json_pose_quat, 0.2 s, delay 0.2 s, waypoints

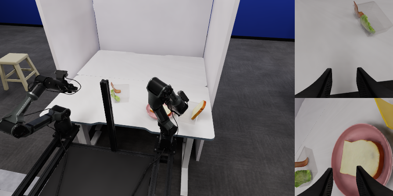R 241 -295 142, 78 33 -53, -22 -64 -73, 31. L 128 290 256, 73 -11 -68, -9 -99 6, 33. Camera -754 -336 912, 79 14 -59, 18 -98 0
{"right": {"position": [0.241, -0.295, 0.142], "rotation": [0.320, -0.830, 0.275, -0.365], "gripper": 0.031}, "left": {"position": [0.128, 0.290, 0.256], "rotation": [0.046, 0.916, -0.031, 0.397], "gripper": 0.033}}

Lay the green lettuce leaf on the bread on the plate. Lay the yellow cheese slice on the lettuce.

{"right": {"position": [0.254, -0.306, 0.143], "rotation": [0.186, -0.868, 0.180, -0.424], "gripper": 0.030}, "left": {"position": [0.182, 0.258, 0.239], "rotation": [0.055, 0.955, -0.025, 0.290], "gripper": 0.032}}
